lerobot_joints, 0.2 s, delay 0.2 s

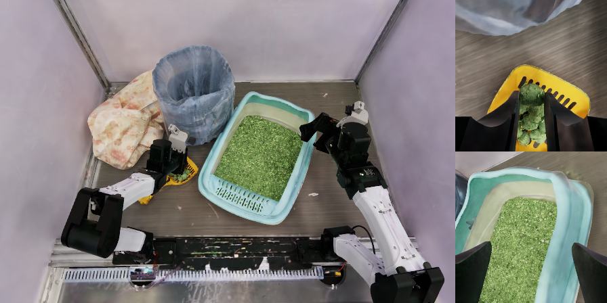R joints 7 52 45 -15 2 29, 320 -250 249, 93 9 -36, -9 -89 -44, 87. L joints -16 79 29 10 5 5, 324 197 50, 71 -30 -63, -39 -92 0, 24. Camera -154 28 978, 49 0 -87, -1 -100 0
{"right_j1.pos": 7.1, "right_j2.pos": 51.5, "right_j3.pos": 45.4, "right_j4.pos": -15.5, "right_j5.pos": 2.2, "right_j6.pos": 28.9, "right_grip.pos": 100, "left_j1.pos": -16.2, "left_j2.pos": 79.4, "left_j3.pos": 28.6, "left_j4.pos": 9.7, "left_j5.pos": 4.6, "left_j6.pos": 5.0, "left_grip.pos": 28}

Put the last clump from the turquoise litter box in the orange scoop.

{"right_j1.pos": 7.1, "right_j2.pos": 51.5, "right_j3.pos": 45.4, "right_j4.pos": -15.5, "right_j5.pos": 2.2, "right_j6.pos": 28.9, "right_grip.pos": 100, "left_j1.pos": -13.0, "left_j2.pos": 70.5, "left_j3.pos": 28.1, "left_j4.pos": 0.9, "left_j5.pos": 15.2, "left_j6.pos": 16.6, "left_grip.pos": 51}
